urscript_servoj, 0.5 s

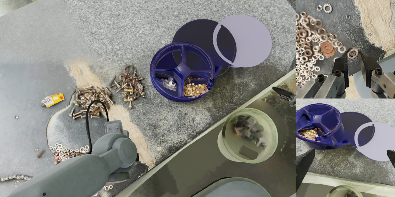R joints -115 79 73 135 18 -31 -41, 295 -331 245, 77 20 -60, 25 -97 0, 100. L joints -25 -50 103 -110 -132 23 -42, 321 165 53, -1 -1 -100, -38 -93 1, 16. Camera 217 141 1009, 25 -14 -96, -48 -88 0
servoj([-2.0128, 1.3702, 1.2753, 2.3484, 0.3163, -0.5371, -0.7109]) # right
rq_move(0) # right
servoj([-0.4363, -0.8665, 1.8022, -1.9157, -2.3045, 0.4038, -0.7331]) # left
rq_move(215) # left

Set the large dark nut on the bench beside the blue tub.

servoj([-0.3967, -1.0200, 1.7375, -1.8683, -2.4332, 0.3424, -0.8271]) # left
rq_move(255) # left
